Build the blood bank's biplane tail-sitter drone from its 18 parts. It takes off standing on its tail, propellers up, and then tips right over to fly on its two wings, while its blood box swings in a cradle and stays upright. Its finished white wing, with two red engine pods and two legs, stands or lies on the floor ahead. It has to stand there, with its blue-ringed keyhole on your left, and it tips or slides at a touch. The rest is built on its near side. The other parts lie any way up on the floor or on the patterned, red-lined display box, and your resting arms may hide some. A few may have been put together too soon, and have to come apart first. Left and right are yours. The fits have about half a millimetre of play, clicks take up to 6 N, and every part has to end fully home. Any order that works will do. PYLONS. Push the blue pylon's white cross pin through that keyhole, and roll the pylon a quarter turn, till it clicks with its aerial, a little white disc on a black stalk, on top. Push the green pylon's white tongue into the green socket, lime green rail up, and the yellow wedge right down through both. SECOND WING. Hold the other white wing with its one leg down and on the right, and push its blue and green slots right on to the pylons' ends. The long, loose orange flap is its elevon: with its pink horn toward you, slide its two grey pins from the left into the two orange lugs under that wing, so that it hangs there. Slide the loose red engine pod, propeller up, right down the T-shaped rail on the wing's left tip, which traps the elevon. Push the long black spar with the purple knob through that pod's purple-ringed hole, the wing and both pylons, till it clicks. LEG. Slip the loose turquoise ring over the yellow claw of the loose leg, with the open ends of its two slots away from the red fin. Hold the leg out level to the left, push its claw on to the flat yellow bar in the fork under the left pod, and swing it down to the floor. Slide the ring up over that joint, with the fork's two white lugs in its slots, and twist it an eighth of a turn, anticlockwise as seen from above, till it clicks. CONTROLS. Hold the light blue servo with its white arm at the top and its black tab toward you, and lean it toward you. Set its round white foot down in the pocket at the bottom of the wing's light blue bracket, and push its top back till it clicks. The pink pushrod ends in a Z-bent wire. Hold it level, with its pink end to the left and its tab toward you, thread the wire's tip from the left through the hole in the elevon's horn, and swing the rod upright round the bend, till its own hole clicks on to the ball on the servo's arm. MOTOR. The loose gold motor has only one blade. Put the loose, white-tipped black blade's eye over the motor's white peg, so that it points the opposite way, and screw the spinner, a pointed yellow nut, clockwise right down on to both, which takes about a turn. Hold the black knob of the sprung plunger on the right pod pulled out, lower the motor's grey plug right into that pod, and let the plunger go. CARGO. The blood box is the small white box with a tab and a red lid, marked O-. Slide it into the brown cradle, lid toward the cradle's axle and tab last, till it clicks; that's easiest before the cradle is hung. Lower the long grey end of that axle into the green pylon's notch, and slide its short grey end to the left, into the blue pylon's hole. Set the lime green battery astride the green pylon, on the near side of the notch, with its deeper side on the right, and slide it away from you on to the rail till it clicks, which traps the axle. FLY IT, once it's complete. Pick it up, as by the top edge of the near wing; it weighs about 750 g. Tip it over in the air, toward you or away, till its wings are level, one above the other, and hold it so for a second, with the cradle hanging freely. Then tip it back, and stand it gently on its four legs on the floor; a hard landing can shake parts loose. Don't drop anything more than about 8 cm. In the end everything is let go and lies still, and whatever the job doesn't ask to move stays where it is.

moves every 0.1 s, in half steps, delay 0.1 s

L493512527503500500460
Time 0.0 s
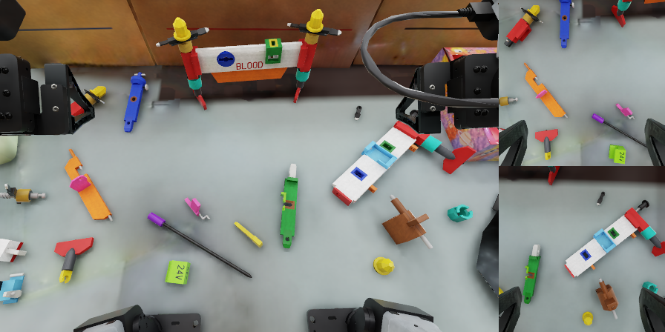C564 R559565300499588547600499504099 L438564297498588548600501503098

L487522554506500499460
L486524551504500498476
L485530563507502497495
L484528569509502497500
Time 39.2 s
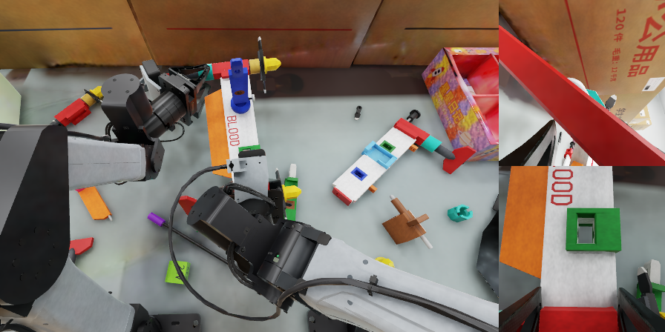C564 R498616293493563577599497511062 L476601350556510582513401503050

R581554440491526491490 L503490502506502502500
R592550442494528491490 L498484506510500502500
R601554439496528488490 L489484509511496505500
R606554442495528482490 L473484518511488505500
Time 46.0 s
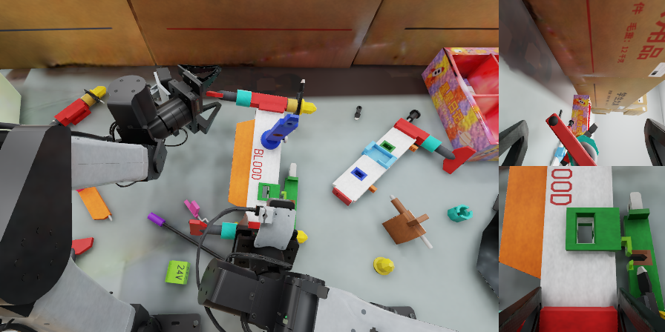C564 R504624280495560580598517494062 L483604346568514572510401509097

hold
hold
hold
hold
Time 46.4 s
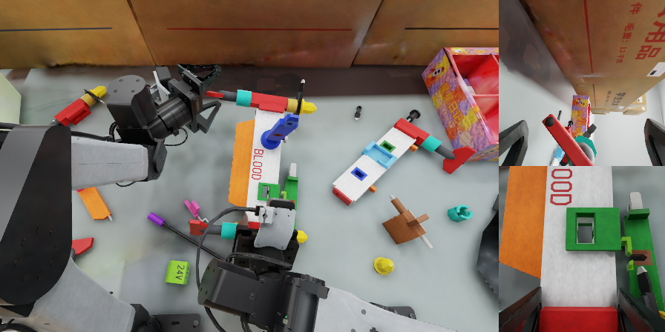C564 R504624280495560580598517494062 L483603346568513573510401509097

hold
L484498484
L467494467
L451488448
L436474441
L446476448506502502500
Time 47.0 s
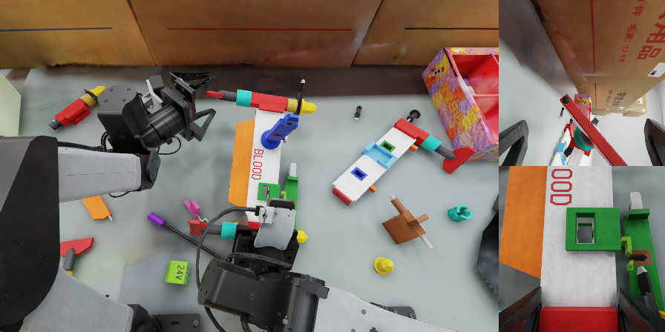C564 R504624280495560580598517494062 L478604340566514574509401511097

L454480478505498511500
L457484506503494517500
L448482525502488526500
L436476539500482532500
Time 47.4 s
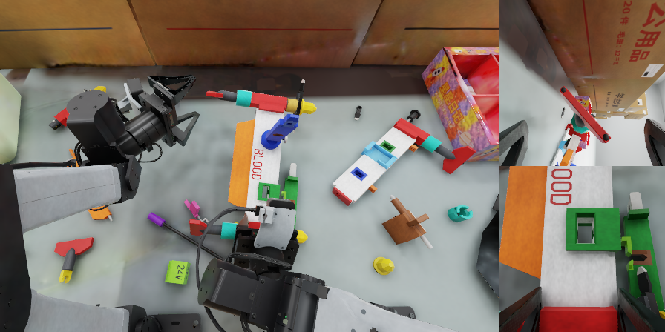C564 R504624280495560580598517494062 L471601337564515576513401509097

L429472538499478536500
L423476534495476538500
L422484524491476540500
L420486517489476541500
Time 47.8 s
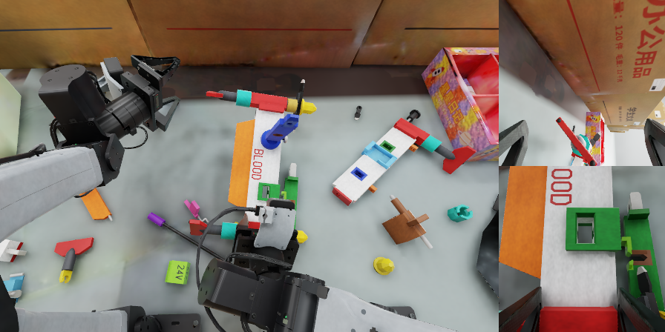C564 R504624280495560580598517494062 L462595343553522582527404509097

L422484507486478541500
L422480499486480541500
L425476489485482543500
L425476482482484543500
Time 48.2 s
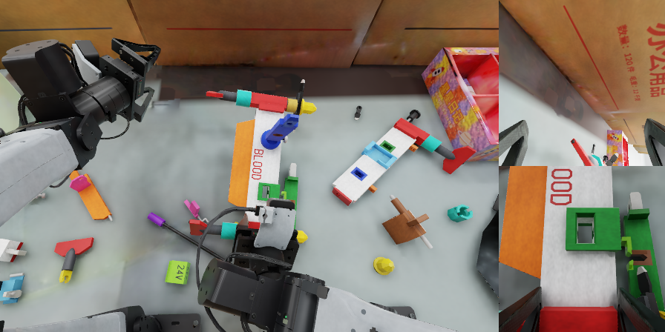C564 R504624280495560580598517494062 L451591345538534586543411516097

L427474471479486544500
L429476465477486543500
L448486466480490532500
L456490465481494528500
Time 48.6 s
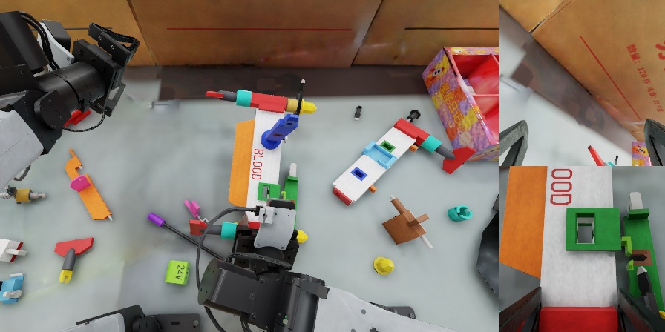C564 R504624280495560580598517494062 L441585343523545586557422525097

L462494466483496525500
L462486466484496523500
L466480469488496521500
L473478476493496517500
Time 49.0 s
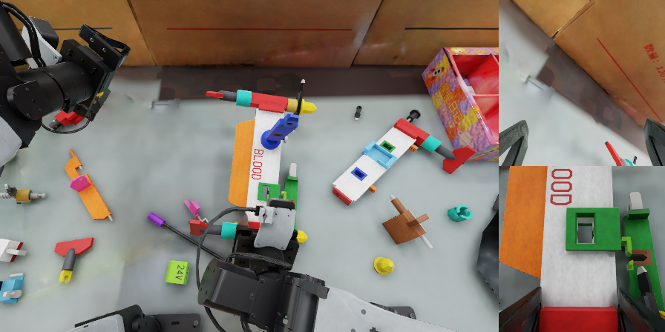C564 R504624280495560580598517494062 L438586339517553583564430532097

L476480478492498514500
L478482480494498513500
L478480480494498513500
L478478480495498514500
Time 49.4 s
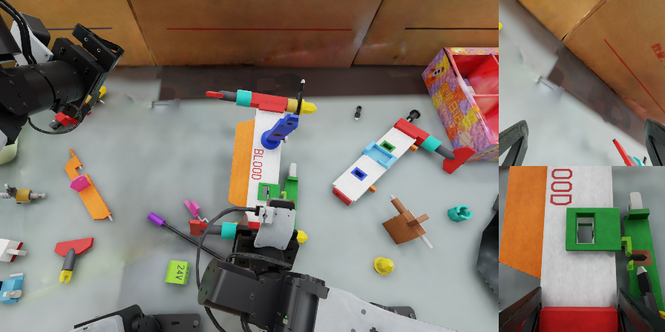C564 R504624280495560580598517494062 L435584337513557581568435535097

L478476480495498514500
L481476485498498510500
L485480487497500508500
L489482492
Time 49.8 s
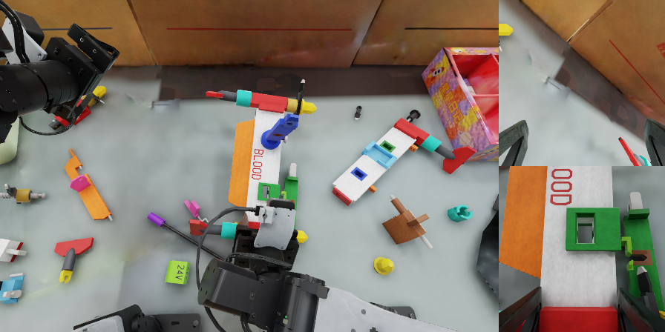C564 R504624280495560580598517494062 L433583335509560580570439537097

L489484492
L489484495
L489486495
L491486496
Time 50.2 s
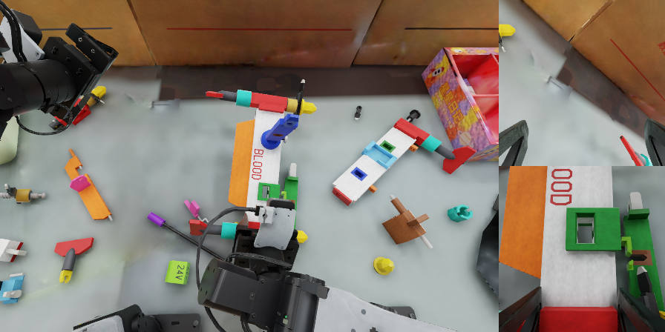C564 R504624280495560580598517494062 L433583334509561579571440538097

L495490497
L500496497
hold
hold
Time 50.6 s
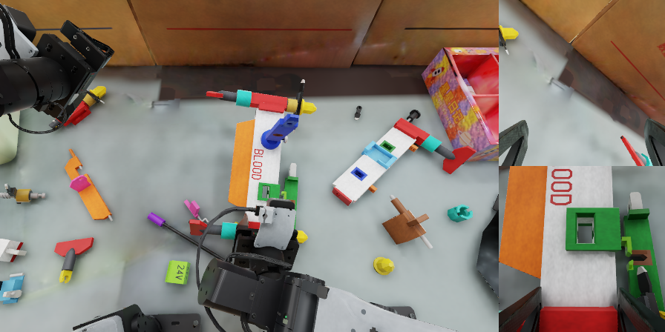C564 R504624280495560580598517494062 L432582334508561579572441538097

hold
R506484499
R509470497498502499490
R507444500
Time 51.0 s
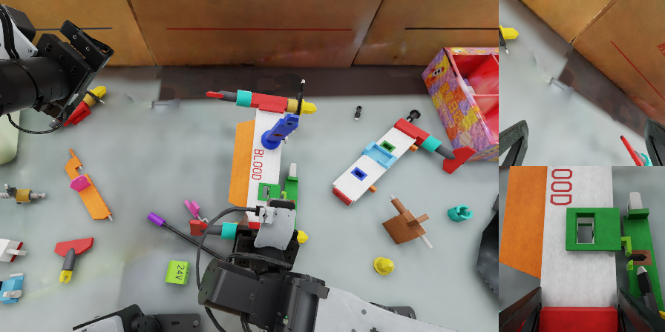C564 R505624279496561579599516494062 L432581333508561579572441538097

R497418508503500500490
R469402530502492501490
R452400547500484500490
R446426563497474493490
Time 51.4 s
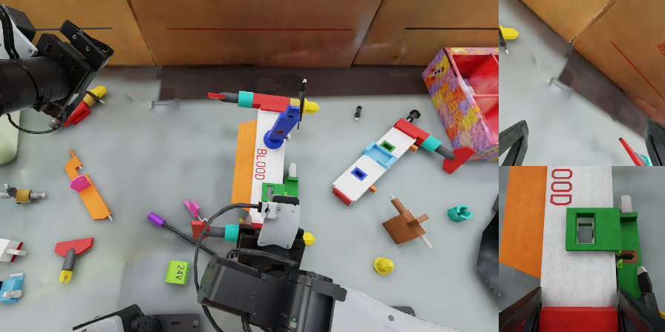C564 R506619279497566575599512493062 L432581333508561579572441538097

R440446568497464491490
R432462572501456491490
R422462580505452496490
R415450590514448505490
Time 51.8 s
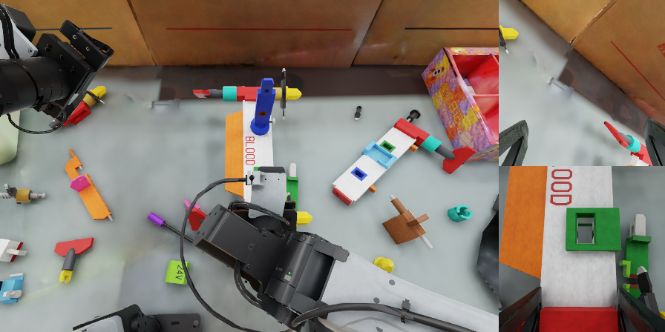C564 R503618287496573568600503503062 L432581333508561579572441538097

R411436599520448509490
R412426605528446512490
R413418610532446513490
R422416587533458516490
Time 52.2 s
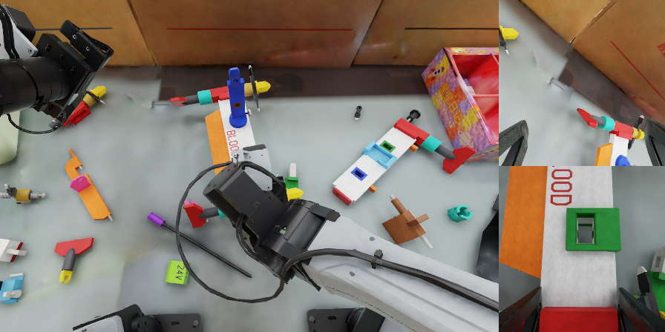C564 R499621295488577563598499520062 L432581333508561579572441538097

R429410592539458515490
R435406601543456515490
R440402614549454514490
R446402599546464515490
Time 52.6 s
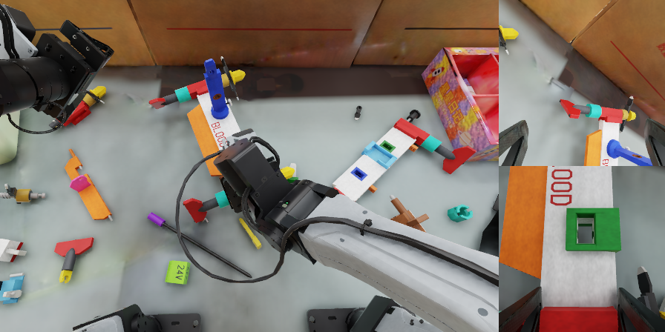C564 R496622304477576561592496539062 L432581333508561579572441538097

R441394598550462516490
R441394581546470518490
R446394591550466516490
R456394601554464513490
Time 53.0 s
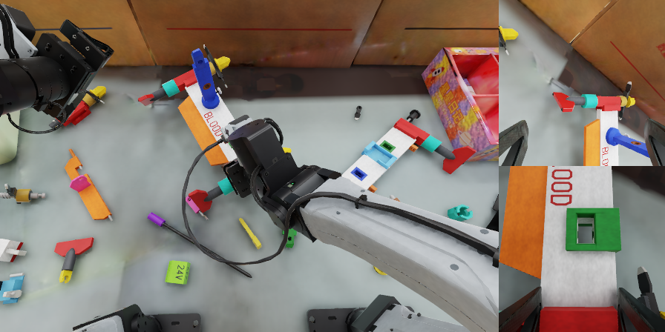C564 R495621311470572562586492551062 L432581334508561579572441538097

R458394592551470514490
R461388595555468512490
R455386578551472514490
R460384589557468513490
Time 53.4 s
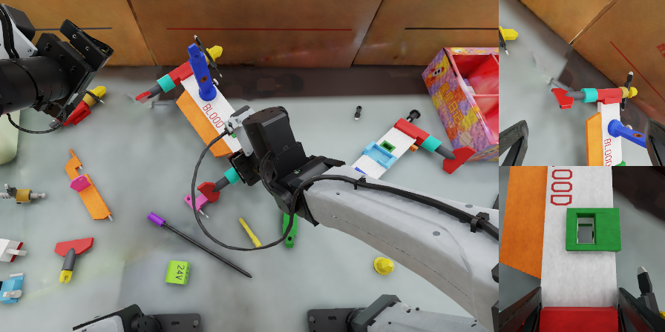C564 R496621318466568564580486558062 L432581334508561579572441538097

R471384597561468511490
R471388587556472510490
R475386588559470507490
R483386588562468502460
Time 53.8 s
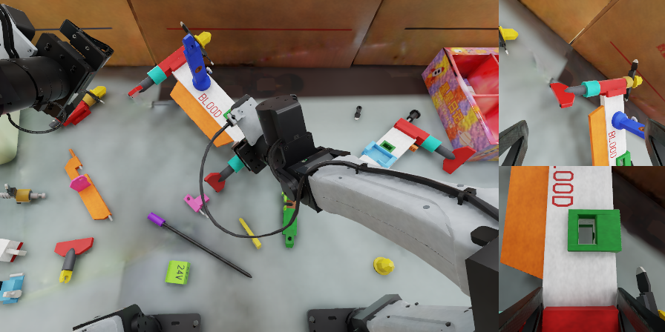C564 R497619325459562567574480564059 L432581334508561579572441538097

R486382593568466501460
R494378596573466497460
R498378594575466494460
R504378588576466489490
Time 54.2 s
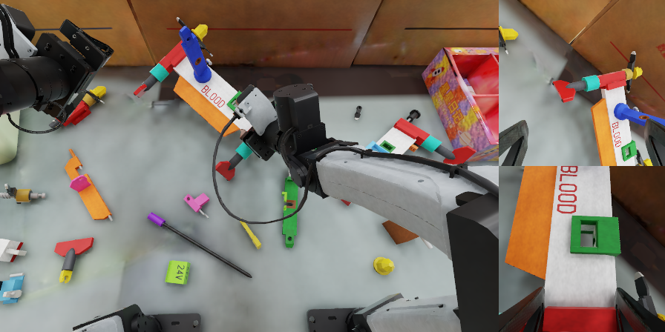C564 R500616332453554570566469568058 L432581334508561579572441538097

R509382582576468485490
R515386576576470482490
R517390573575470479490
R522396566574472478490
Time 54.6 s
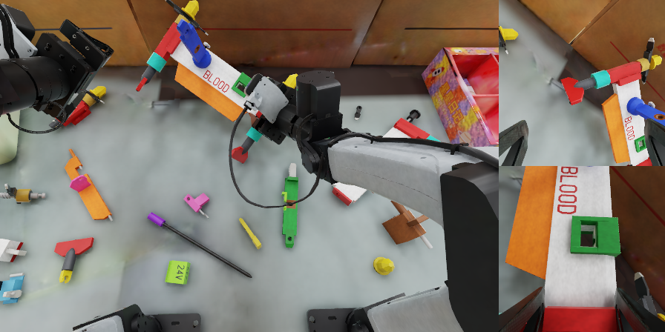C564 R504611340448543574556452567058 L432581334508561579572441538097

R526402560573474475490
R528408554573476473490
R531412553571476472490
R533420550569478470490
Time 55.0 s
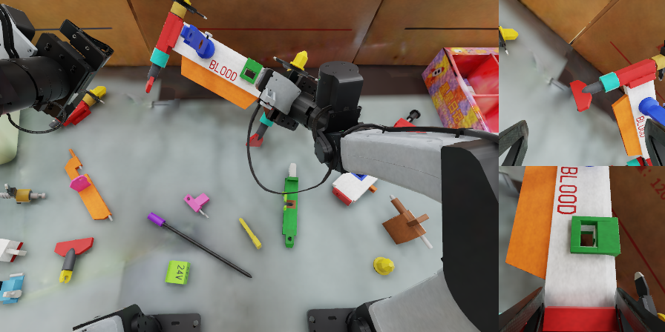C564 R510607346444532576546435561058 L432581334508561579572441538097

R537426545571480469490
R539432539569482468490
R549436542572488463490
R564440547575494459490
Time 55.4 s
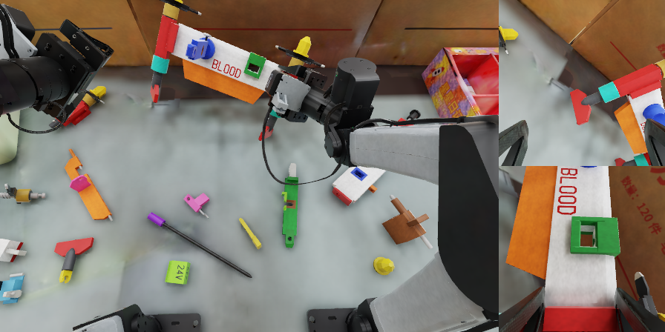C564 R513604349436523574534423553058 L432581334508561579572441538097

R573446549576498458490
R576456545573500456490
R570464536569500458490
R553466529557502464490
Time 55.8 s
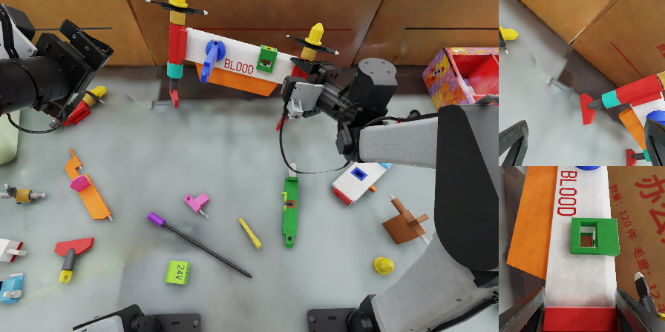C564 R521603353435513575522409535058 L432581334508561579572441538097

R548468526550502467490
R546472525545504470490
R546472525543504474490
R544472524539504476490
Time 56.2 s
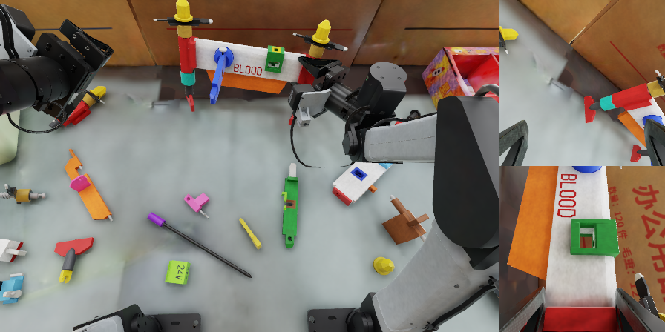C564 R526604354434508575512403521058 L432581334508561579572441538097

R538470522534504480490
R536472522533504481490
R534476521531504483490
R531476522530504485490
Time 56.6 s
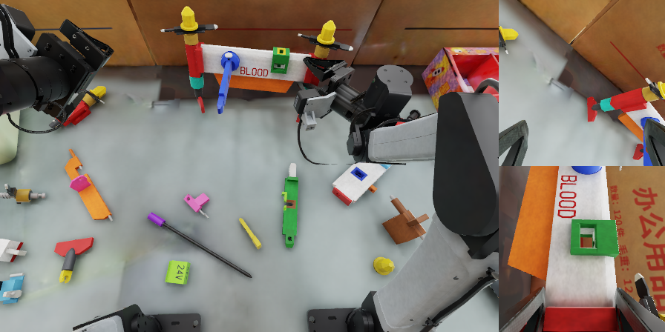C564 R529605354434507575506401514058 L432581334508561579572441538097

R527476521526504487490
R525474520524506490490
R522474520521506490490
R521472519520506492490
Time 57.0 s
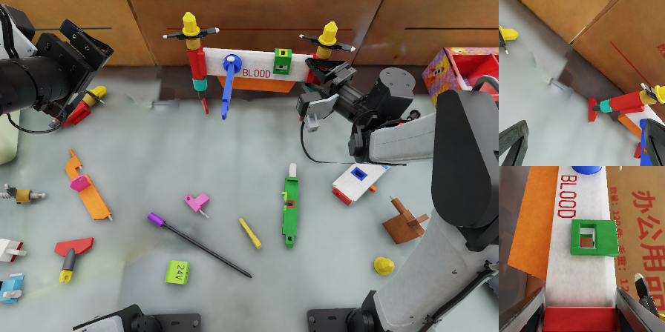C564 R530606355434505575503400509058 L432581334508561579572441538097

R521472519519506491490
R521472519517506493490
R516472516516506494490
R508472510514504498490
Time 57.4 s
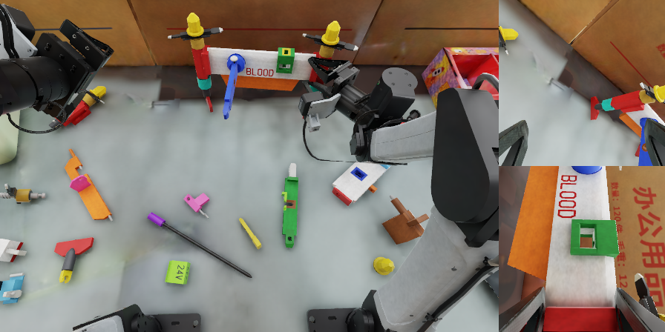C564 R532606356435504576501400507058 L432581334508561579572441538097

R498474506511500498490
R494476501510498500490
R491480499507496500490
R491486496504496501490
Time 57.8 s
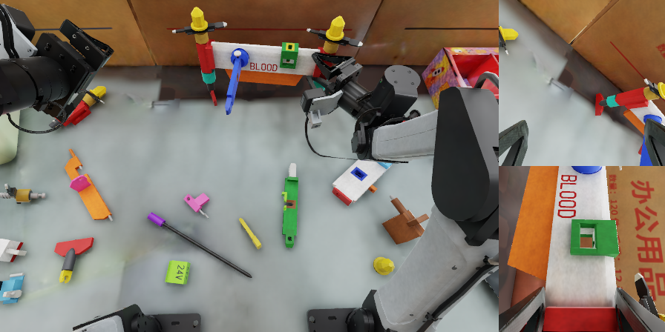C564 R534604358437503578500400503058 L432581334508561579572441538097

R491490496
R492492497
R495494497
R497494498
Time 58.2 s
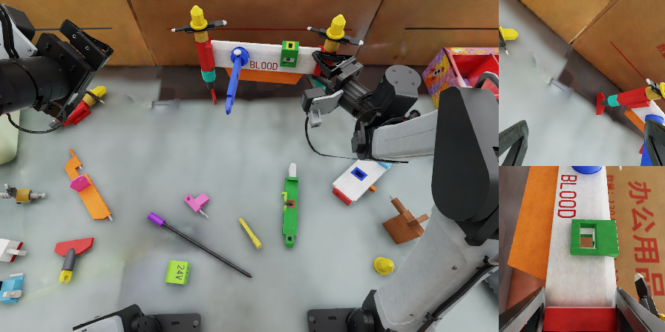C564 R534604358437502578499400502058 L432581334508561579572441538097

R497494498
R498494499
R498494499
R498494499
R498494499
R500496500
R501496498
